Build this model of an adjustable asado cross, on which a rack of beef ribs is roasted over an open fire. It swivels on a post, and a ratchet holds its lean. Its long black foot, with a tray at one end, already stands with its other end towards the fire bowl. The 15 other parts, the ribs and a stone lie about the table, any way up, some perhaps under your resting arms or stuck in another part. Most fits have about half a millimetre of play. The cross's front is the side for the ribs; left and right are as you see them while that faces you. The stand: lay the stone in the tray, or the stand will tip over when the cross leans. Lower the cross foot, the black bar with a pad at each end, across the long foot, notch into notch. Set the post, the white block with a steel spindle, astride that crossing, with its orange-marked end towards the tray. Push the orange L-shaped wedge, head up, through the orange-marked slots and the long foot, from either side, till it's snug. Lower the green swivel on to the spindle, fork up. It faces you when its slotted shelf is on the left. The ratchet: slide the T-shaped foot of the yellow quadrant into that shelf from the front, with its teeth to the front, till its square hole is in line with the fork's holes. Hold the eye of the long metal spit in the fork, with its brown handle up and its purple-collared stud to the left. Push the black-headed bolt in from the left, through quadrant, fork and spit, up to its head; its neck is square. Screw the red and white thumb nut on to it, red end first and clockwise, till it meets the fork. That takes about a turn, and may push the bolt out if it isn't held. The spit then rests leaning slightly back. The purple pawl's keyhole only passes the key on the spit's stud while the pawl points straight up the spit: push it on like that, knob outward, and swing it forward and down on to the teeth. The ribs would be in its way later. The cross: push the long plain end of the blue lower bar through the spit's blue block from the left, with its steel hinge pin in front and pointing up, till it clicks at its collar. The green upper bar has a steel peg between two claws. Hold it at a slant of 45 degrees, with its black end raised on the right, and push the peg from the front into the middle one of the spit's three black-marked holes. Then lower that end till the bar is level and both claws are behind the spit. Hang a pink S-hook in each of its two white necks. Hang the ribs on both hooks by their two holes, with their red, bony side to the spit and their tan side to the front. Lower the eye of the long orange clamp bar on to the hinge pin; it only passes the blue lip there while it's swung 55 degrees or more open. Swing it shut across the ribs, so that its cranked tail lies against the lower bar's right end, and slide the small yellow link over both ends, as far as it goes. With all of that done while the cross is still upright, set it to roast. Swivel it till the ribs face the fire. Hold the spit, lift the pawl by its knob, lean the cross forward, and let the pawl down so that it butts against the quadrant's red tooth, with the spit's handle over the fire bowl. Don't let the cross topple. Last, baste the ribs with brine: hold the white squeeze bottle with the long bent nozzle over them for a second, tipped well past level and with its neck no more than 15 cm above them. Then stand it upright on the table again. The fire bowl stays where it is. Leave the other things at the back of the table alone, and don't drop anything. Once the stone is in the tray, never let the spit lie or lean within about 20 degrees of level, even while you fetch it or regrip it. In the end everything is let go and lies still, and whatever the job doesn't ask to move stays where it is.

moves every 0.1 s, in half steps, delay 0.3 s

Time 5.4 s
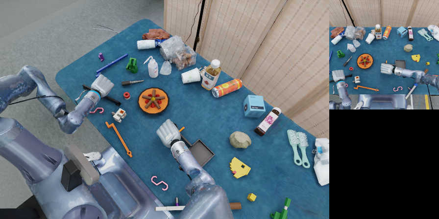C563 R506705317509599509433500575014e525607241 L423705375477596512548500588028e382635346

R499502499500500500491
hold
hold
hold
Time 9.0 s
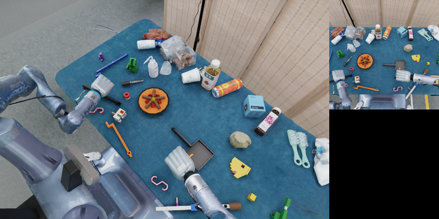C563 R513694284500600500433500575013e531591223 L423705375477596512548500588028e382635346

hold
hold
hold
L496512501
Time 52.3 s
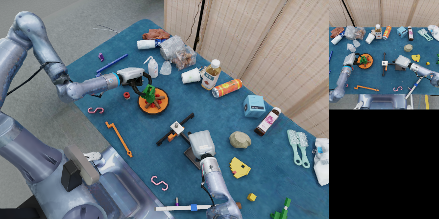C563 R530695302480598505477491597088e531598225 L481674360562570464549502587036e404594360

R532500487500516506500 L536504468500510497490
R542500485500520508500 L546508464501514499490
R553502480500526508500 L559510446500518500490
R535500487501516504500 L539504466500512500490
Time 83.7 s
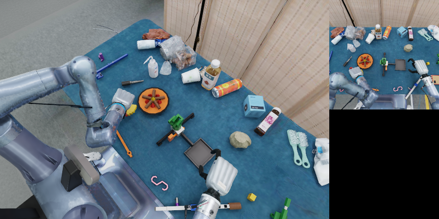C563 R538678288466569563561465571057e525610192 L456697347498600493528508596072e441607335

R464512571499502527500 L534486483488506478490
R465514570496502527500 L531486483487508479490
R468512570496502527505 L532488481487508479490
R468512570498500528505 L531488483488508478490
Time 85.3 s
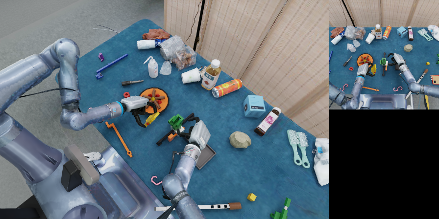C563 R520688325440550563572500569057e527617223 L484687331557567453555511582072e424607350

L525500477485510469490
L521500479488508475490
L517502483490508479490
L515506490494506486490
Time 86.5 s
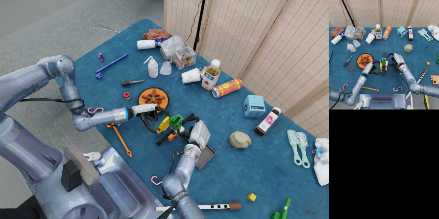C563 R520687325440550563572500569058e527617223 L496688325571526434568501573072e414623350

hold
hold
hold
R492506506
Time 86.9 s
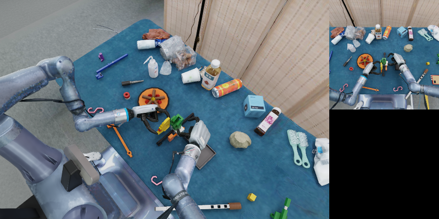C563 R520687325440550563572500569058e527617223 L497688324571526434568501573072e413624350

R486510511
R483510512
R486508509
R489508509
R486510509
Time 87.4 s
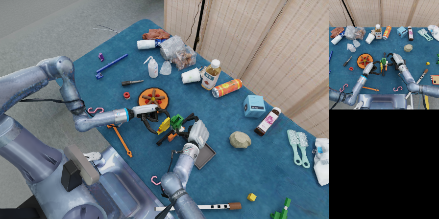C563 R519688326440550563572500569058e527618224 L497688324571526434568501573071e413624350

R486510509
R490508507499500501476
R496506507500500500476
R499504504500500500460
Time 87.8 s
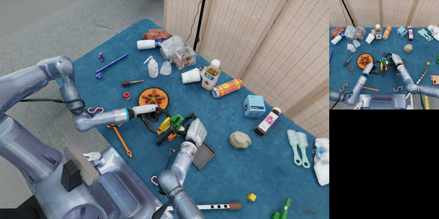C563 R517690328440550563572499569058e526620226 L497688324571526434568501573071e413624350

R496502501500498500465
R497500500500498500468
R497500500500498500468
R497500500499500501468
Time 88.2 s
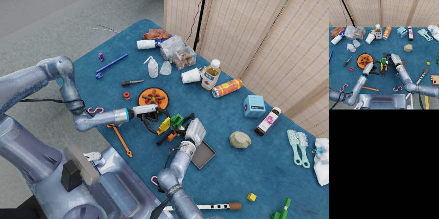C563 R517691329441550563572500569037e525621227 L497688324571526434568501573071e413624350

hold
hold
hold
hold
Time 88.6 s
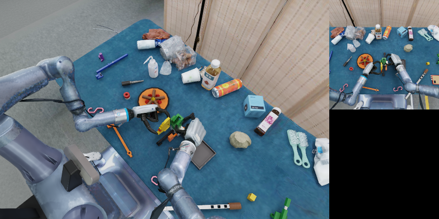C563 R517691329440550563572500569037e525620228 L497688324571526434568501573071e413624350

L503500506
L509500511497496503490
L507498510
L506498506
L506500506
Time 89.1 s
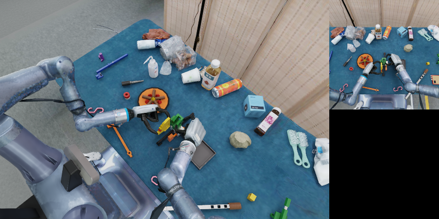C563 R517691329440550562572500569037e525620228 L497689325571526434568501573071e413623350

L509500506
L507498501
L504498499
L504500499
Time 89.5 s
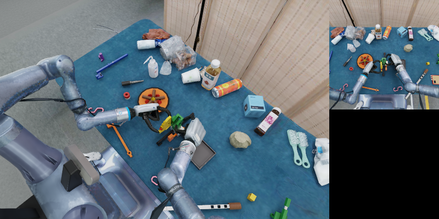C563 R517691329440550562572500569037e525620228 L498689326571526435567502574071e413623350

L504500501500504500490
L503500503500506500490
L502500507500508500490
L503500508500508500490
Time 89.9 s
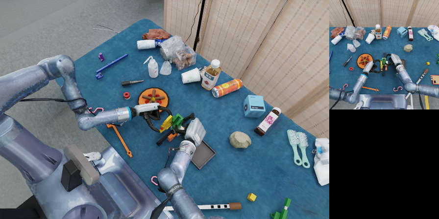C563 R517691329440550563572500569037e525620228 L499689326571526435567502574071e414622350

L504500507501506501490
R496500501 L503500506
hold
hold
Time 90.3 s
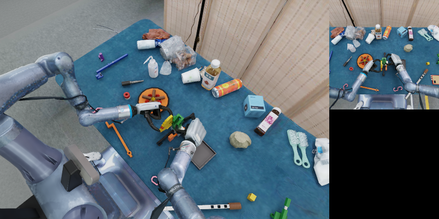C563 R517691329440550563572500569037e525620228 L499688327568525431570503571071e413620351

hold
L504500504
L507500507499498499490
L510500510
L513500510
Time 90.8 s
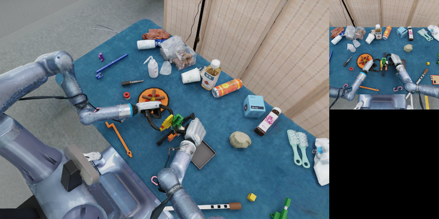C563 R517691329440550562572500569037e525620228 L500688328568526431571503571072e413620351

L514500511
L513500510
L509500506
L509500506
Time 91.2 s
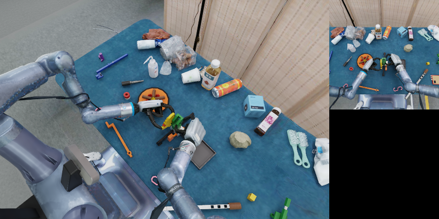C563 R517691329440550562572500569037e525620228 L502689330569525432570503571072e414619351

L510500507
L509500506
L506500503
hold
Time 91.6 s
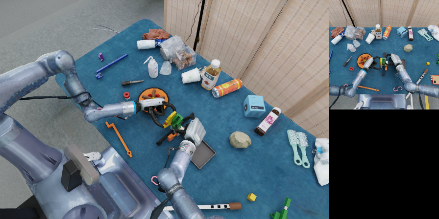C563 R517691329440550562572500569037e525620228 L504689332569525432570503571072e415619351

hold
hold
R499500499500498500514 L501500501500500500514
R499500499500500500514 L501500501500500500514
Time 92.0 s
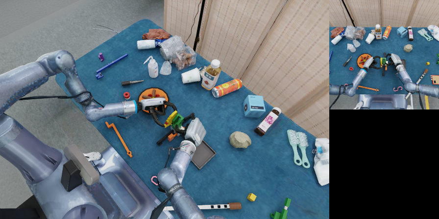C563 R517691329440550563573500569037e525620228 L504689332568525431570503571072e415619351

R497500500500500500512 L501500501500500500512
L501498504
L501498504
L501498504
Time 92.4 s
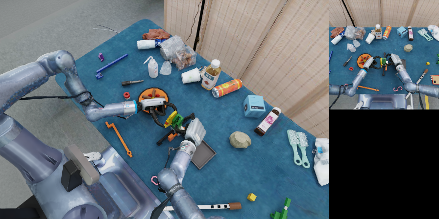C563 R517690329440550563572500569038e525620228 L504689332568525431571503571074e415619351

R504498493500500500522 L496496504500500500519
R504494487500500500522 L489496503500500500519
R529484467501500496500 L469494517501500501511
R550476448500498492493 L452494532501500504505
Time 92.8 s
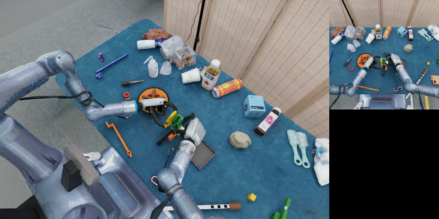C563 R516690329440550562572500570043e525620227 L504689332568525431570503571077e414618352

R548484457498500493492 L462494530
R535496453496494487493 L455500523507502507500
R523506442494486483500 L441502523509502511500
R530510432491484480500 L430502538511500514500
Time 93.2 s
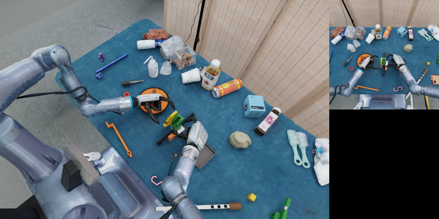C563 R519688323439551560570499572056e528616221 L499686337569526432570502572088e411615354

R529510430491484480500 L431502536513502513490
R527510432494484480500 L433504535513502513490
R529510430493484479500 L433506535513500513495
R530512432493482479494 L435510538510500513492
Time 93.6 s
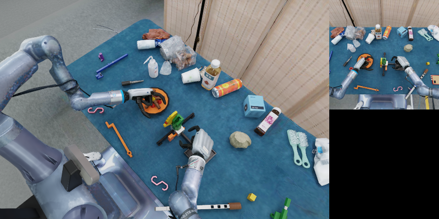C563 R522689312438560551561496579052e529612213 L488686343566535434570502571089e406609358

R530510432493482479494 L435514540510500513493
R530512429491482477500 L435516540511500514500
R529510430493484479500 L438518540510500513494
R529510430494482477500 L441522543509500511493e463492503
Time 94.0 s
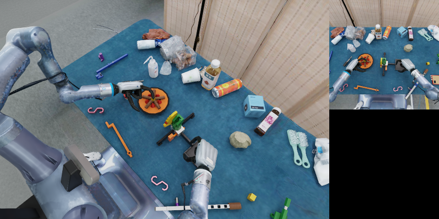C563 R524691299439569540549493587048e529607204 L476687352563546438570501571080e400603360

R527508432494482477500 L441524546511500511500e463494503
R529508433494482477493 L444526546510500510490
R526508433493482479493 L445528545509500511490
R526508433493482479500 L445530545509500511495
